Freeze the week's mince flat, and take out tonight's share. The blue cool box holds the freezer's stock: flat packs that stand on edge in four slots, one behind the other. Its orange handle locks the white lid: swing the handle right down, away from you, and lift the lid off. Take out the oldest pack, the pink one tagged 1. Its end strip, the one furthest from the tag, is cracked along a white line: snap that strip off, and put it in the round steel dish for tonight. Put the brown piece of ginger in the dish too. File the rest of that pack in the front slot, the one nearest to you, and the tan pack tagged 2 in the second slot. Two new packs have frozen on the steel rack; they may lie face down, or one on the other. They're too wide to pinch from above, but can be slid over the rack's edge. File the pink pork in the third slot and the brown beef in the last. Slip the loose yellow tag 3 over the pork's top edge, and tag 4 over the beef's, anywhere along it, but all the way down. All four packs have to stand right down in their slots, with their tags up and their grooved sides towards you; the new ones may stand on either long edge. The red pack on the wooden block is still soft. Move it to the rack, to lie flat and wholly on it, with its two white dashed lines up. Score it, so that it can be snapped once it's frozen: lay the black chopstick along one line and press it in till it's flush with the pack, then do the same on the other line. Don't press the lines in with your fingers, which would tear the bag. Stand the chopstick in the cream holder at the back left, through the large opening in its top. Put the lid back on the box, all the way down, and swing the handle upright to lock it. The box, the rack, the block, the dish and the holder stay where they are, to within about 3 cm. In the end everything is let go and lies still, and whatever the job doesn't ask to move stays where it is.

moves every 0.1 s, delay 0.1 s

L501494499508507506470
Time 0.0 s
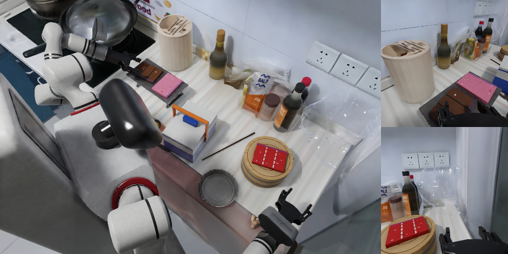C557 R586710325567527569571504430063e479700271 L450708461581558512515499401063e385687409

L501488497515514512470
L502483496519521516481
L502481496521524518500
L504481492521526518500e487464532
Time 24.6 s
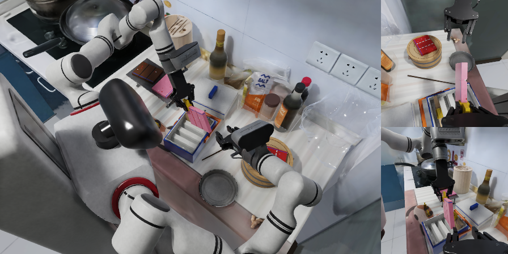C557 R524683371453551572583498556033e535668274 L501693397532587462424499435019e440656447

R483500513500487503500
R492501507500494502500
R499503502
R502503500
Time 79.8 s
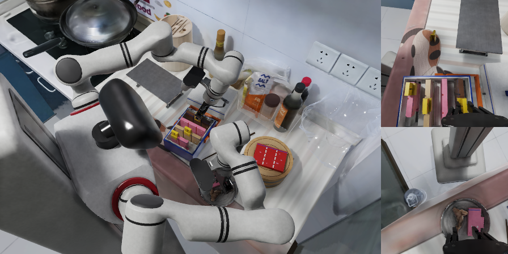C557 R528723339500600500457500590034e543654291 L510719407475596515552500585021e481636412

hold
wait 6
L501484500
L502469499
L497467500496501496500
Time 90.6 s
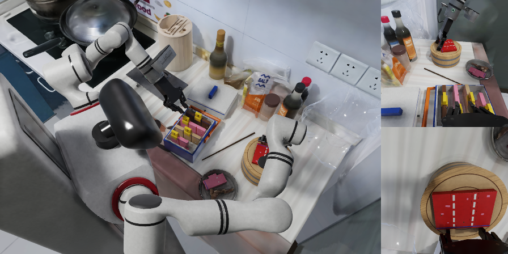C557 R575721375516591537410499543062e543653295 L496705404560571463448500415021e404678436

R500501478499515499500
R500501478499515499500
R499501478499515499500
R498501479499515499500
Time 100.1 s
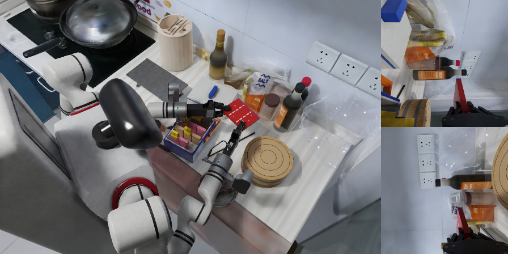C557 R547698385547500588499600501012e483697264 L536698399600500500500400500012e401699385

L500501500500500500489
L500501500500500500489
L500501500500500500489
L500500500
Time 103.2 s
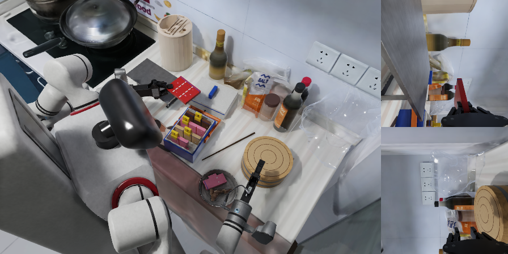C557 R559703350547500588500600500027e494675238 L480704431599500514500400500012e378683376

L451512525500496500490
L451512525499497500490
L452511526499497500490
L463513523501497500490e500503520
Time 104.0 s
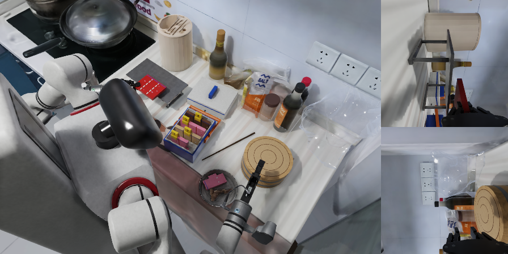C557 R559703350547500588500600500027e494675238 L451717442598499519499400500012e377684386

L504512507
L502506508
L502502508
L501501508501499501515
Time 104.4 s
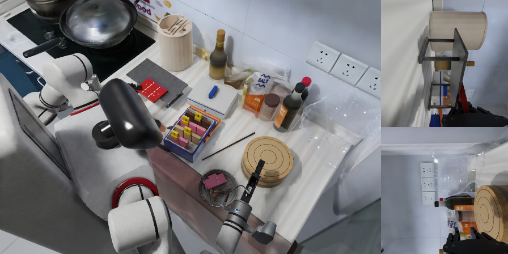C557 R559703350547500588500600500027e494675238 L452720442598499519499400501012e379686389

L501501508501499501515
L501501508501499501512
L501501508
L501501506
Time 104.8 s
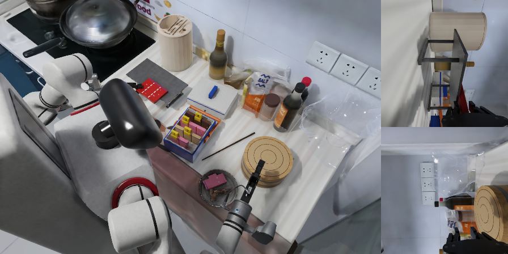C557 R559703350547500588500600500027e494675238 L452720443598499520499400500025e379686389

L501500503
L500500502
hold
hold
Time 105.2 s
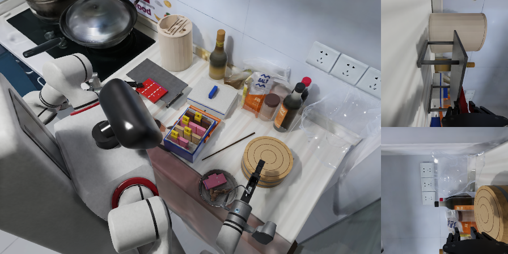C557 R559703350547500588500600500027e494675238 L452720444598500520500400500025e378685388

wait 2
L495500490
L490500481
L488501476499499501500
L490500476
L500497479498495506500
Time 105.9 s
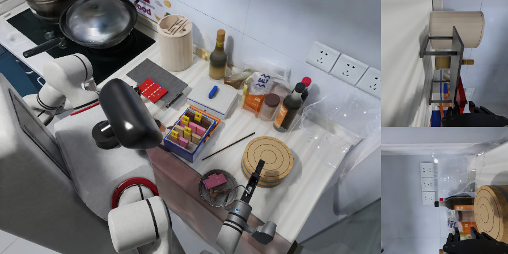C557 R559703350547500588500600500027e494675238 L448720436598500521500400500025e377682379

L511493482496491512500
L512493485496489513500
L510495488497489513500
L509497497498493508500
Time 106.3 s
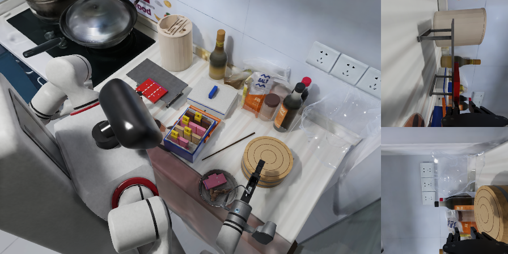C557 R559703350547500588500600500027e494675238 L454717429593517532516402506025e377675362

L508499506499497504500
L508501509e491496507
L509500508e490496511
L508501509
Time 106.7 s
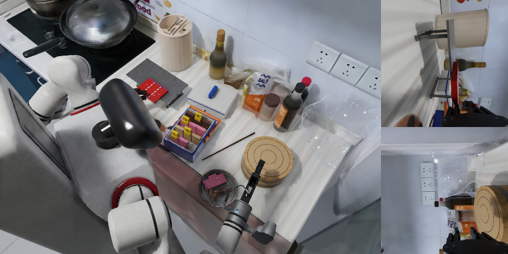C557 R559703350547500588500600500027e494675238 L458717432592521534520402508025e377672358

L509500510
L511499512
L512499513
L512500513
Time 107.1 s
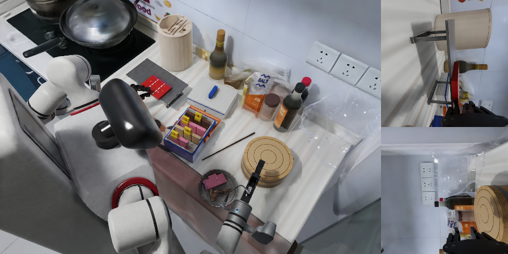C557 R559703350547500588500600500027e494675238 L462716437592521534519402508025e375674363

L512500513e494503515
L507499507e495500510
L502499502
hold
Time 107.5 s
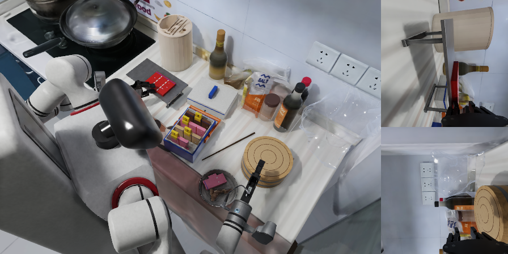C557 R559703350547500588500600500027e494675238 L465716440592521534520402508025e374674366

hold
L496491497500501501500
L491483493500503501500
L505479490500510505500
L521479487500517508500
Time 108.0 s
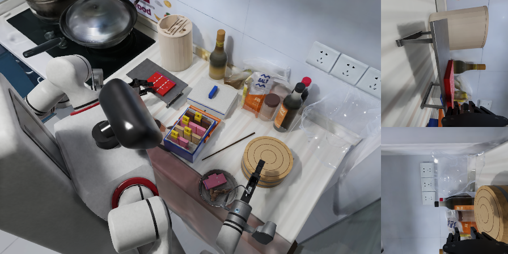C557 R559703350547500588500600500027e494675238 L464711438593524528523403508025e370670372

L532481482502523509494
L534488481501525510494
L537491479501527509500e499491581
L537493478502527508500e513496582
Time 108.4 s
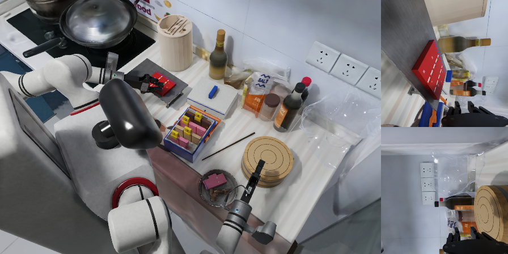C557 R559703350547500588500600500027e494675238 L478705430593536496536407499020e365663397

L537495477502527507500
L537495477501527507500
L538495476501527507500
L539494474502528506500e565502563
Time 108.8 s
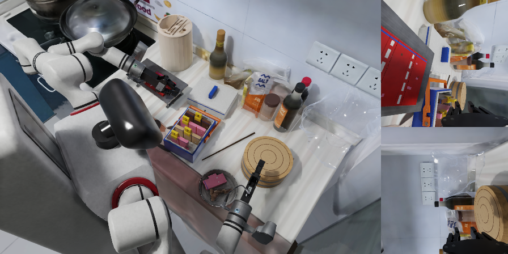C557 R559703350547500588500600500027e494675238 L493704421581545462543411485020e379660428

L541496470506526508500e574497555
L543498467511524510500
L540500467517520512500
L537502469521516513500
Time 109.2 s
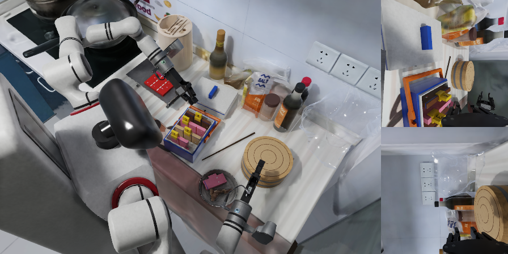C557 R559703350547500588500600500027e494675238 L508704410560560446548420464020e405656447

L532503471523512511500e581467509
L529504474524510511500e582470495
L526505473524510511500
L526504473524509512500
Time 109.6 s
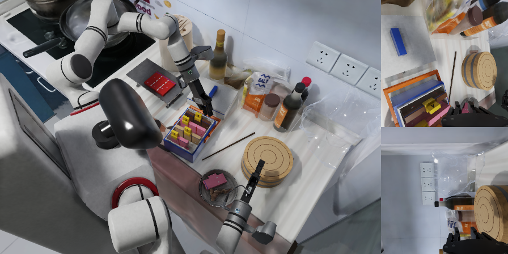C557 R559703350547500588500600500027e494675238 L521707398536586465555450433020e443641447

L525505473523509513500
L525506471522509514500
L520519472520508514500
L516530472518508513500
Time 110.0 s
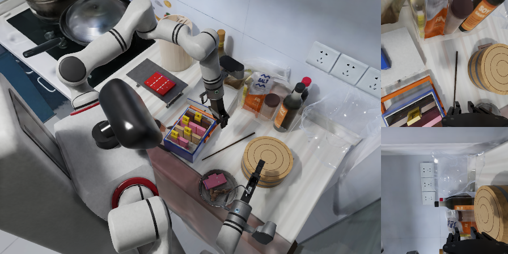C557 R559703350547500588500600500027e494675238 L532711388515598491553484417020e472634427

L505543482512506509500
L497550488506503505500
L496543497503501503500
L497532497
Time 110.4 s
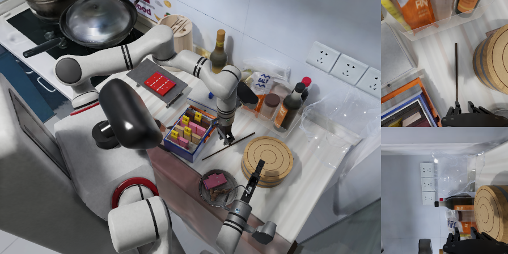C557 R559703350547500588500600500027e494675238 L533729383505600502549499413020e482639409

L499516498e501514495
L498505500e500509497
hold
hold
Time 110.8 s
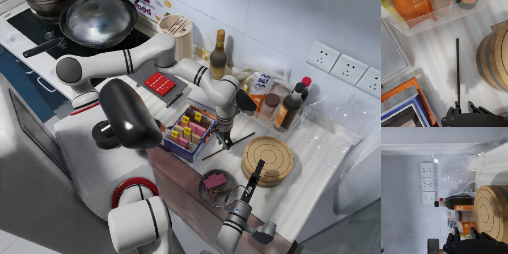C557 R559703350547500588500600500027e494675238 L532733383505600502549499413020e483644408

hold
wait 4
L501509501
L501518501
L500519501
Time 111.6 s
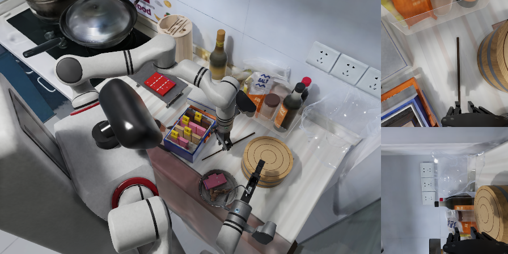C557 R559703350547500588500600500027e494675238 L532736383505600502549499413020e483645407

L501516501
L501513501
L500511501
L500507501500499501492
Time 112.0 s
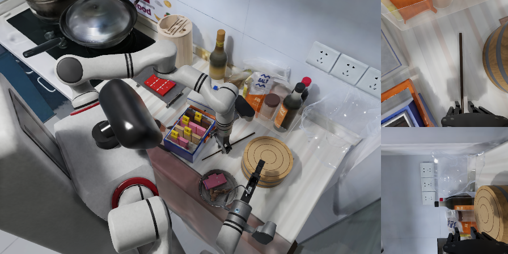C557 R559703350547500588500600500027e494675238 L532742383505600502549499413020e482649406

L501505501501499501492
L501502499500500500494
hold
L500500500500500500488
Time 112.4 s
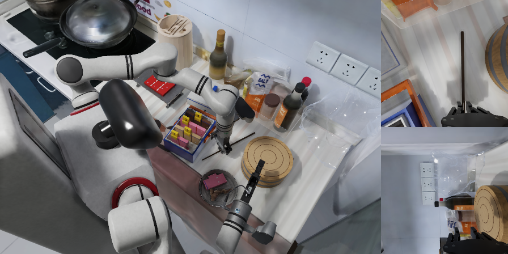C557 R559703350547500588500600500027e494675238 L533743383504600502550500413012e483649405

L500500500500500500488
hold
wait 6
L501482499
L502465499
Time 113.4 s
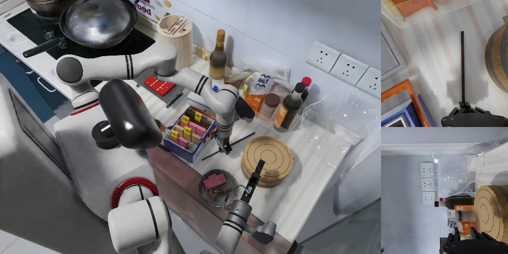C557 R559703350547500588500600500027e494675238 L532741383504600502550500413004e483647405

L503449499
L501443500
L499444503
L495447505500498499496
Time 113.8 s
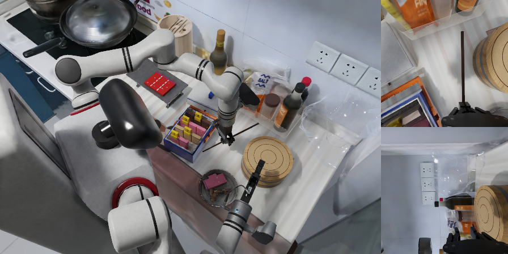C557 R559703350547500588500600500027e494675238 L533719383504600502550500413004e482637409

L483465514500496500496
L473481522500496500496
L461494533500494501496e477506548
L456498536500493500496e471510550
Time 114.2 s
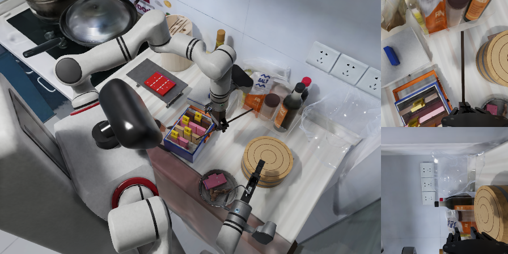C557 R559703350547500588500600500027e494675238 L522709390504600502555499416004e476631420

L453502540501492500496
L453501540500492500496
L453501539500492501496
L453501539500492501496
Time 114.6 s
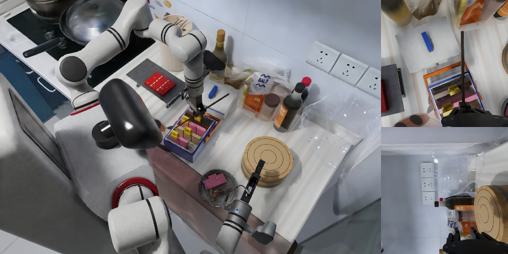C557 R559703350547500588500600500027e494675238 L503710405504600503564500423004e461633438

L453501538500492500496
L454501538500492500496e446506527
L454502537500492500496e444507522
L452504538500492500496
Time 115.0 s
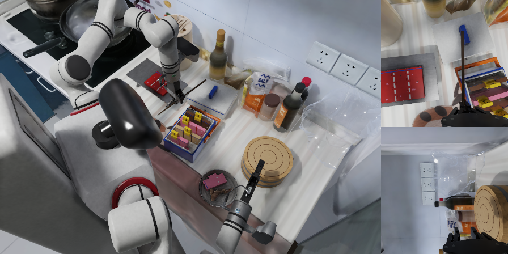C557 R559703350547500588500600500027e494675238 L484710420504600503571500430004e439634449

L454509536500493501496
L457514535500493501496
L468513526500495500496
L476511520501496500496
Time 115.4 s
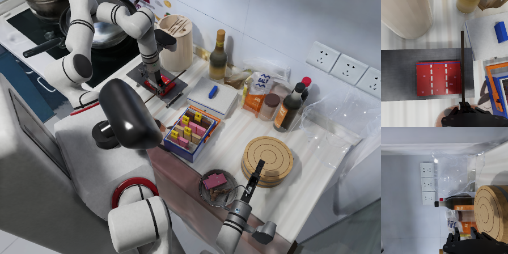C557 R559703350547500588500600500027e494675238 L467714433503600503576500435004e419634453

L489505510e485506499
L496501504e496506500
hold
hold
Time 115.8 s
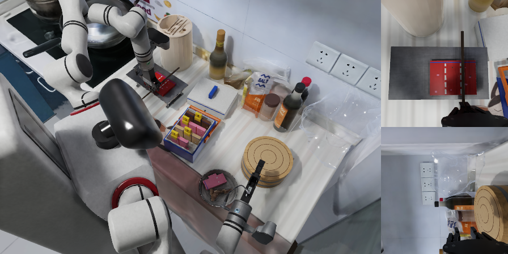C557 R559703350547500588500600500027e494675238 L464716436503600504577500436004e412636452

hold
L501506501
L502511501
L501510500
L501508500
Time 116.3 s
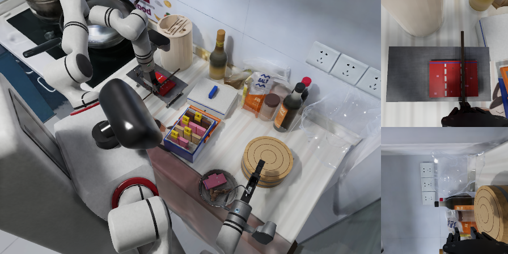C557 R559703350547500588500600500027e494675238 L465719436503600504577500436004e413637452

L500504500
hold
L500500500499499500514
L500500500499499500512
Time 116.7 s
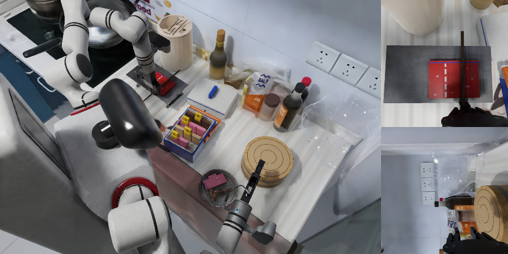C557 R559703350547500588500600500027e494675238 L464720436503600504577500436006e413638452

L500500500500499500509
hold
hold
hold
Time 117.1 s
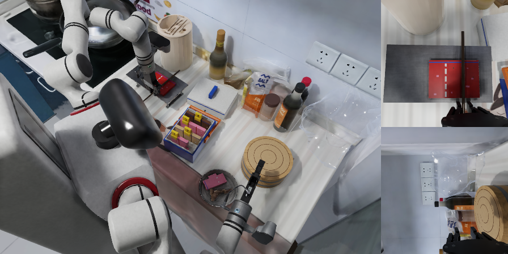C557 R559703350547500588500600500027e494675238 L464720436503600504578500437015e413638452

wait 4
L502495503
L504490505
L505488505
L504490504
L510495511502501498485
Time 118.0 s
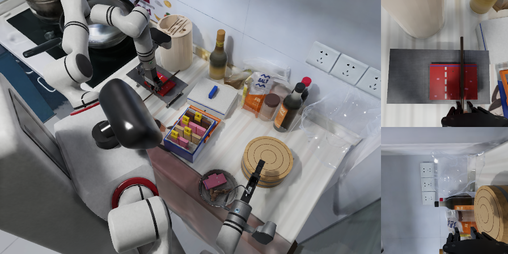C557 R559703350547500588500600500027e494675238 L466716438503600504578500437015e414637452

L516499519504501497485
L518502521505500496494
L517503519504500496500
L510507511502500498500
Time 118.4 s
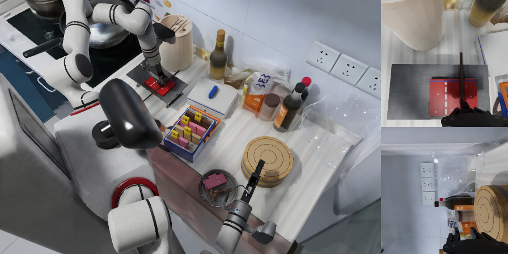C557 R559703350547500588500600500027e494675238 L472716446508599510577500436000e415637453

L504510504
L501509500
L500507500
L500506500
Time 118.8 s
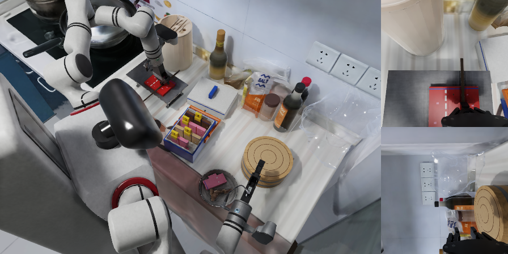C557 R559703350547500588500600500027e494675238 L474719447508599511577500437000e416639453

L500506500
L500504500
L500503500
L500503500
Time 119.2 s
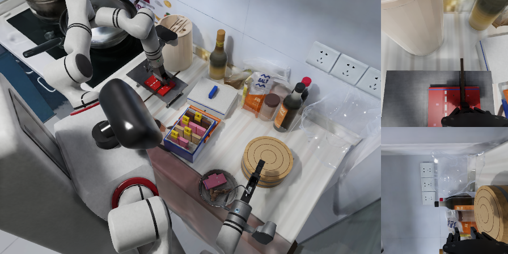C557 R559703350547500588500600500027e494675238 L474720447508599511577500436000e415639453

L500502500
L499502500
L499503500
L499503500
L499502500
L499502500
L499503500
L499503500
L499502500
L499502500
L499503500
L499503500
L499494500
L499486500
L491488489499500501519
L483495478498500502519
L477499473496500503515
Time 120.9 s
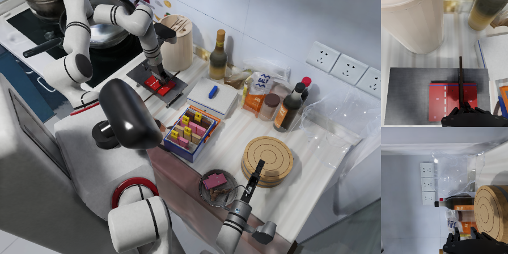C557 R559703350547500588500600500027e494675238 L470717442507599509578500437016e414637453

L477498474496500503500
L480503478497500503500
L484507483
L491513491
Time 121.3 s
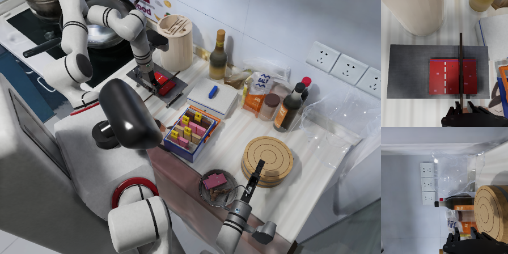C557 R559703350547500588500600500027e494675238 L462718433504600505578500437019e412637452

L497517497e499517500
L500511499e500514500
L499503498
L500500500499500500481
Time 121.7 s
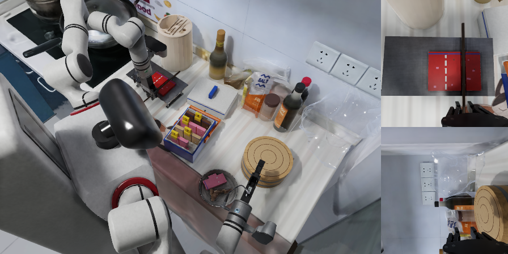C557 R559703350547500588500600500027e494675238 L462722433503600505578500437019e411641452

L500500500499500500481
L500500499500500500491
hold
hold
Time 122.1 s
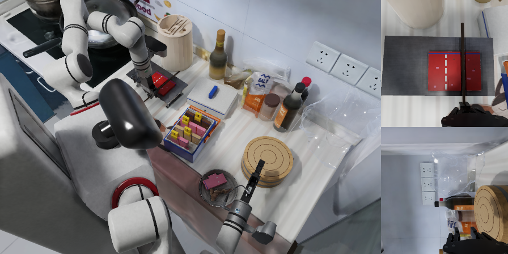C557 R559703350547500588500600500027e494675238 L462722432503600504577500437004e411641452

hold
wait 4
L500492501
L500484501
L497486508
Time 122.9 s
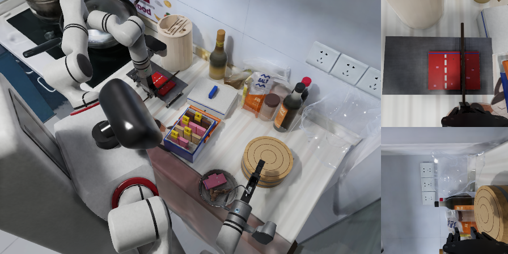C557 R559703350547500588500600500027e494675238 L462719433503600504577500437004e410639452

L494492514
L491497519
L491499520
L492504515
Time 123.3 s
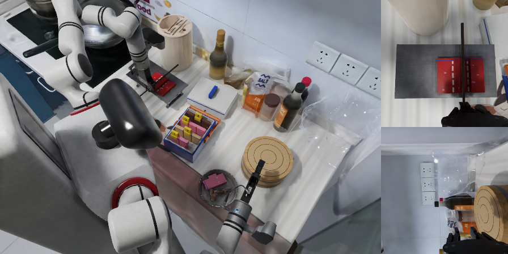C557 R559703350547500588500600500027e494675238 L459717440503600504577500436004e406637451

L495507508
L498508503
L499508501
L500505500
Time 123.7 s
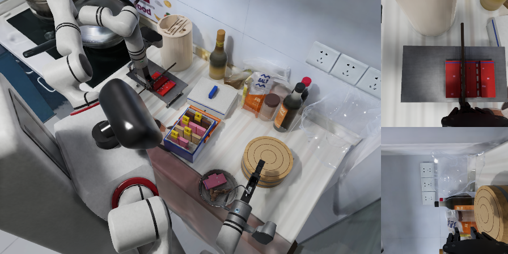C557 R559703350547500588500600500027e494675238 L457720442503600504577500437004e403637450

hold
L501500500500500500514
L500500500500500500513
L500500500500500500510
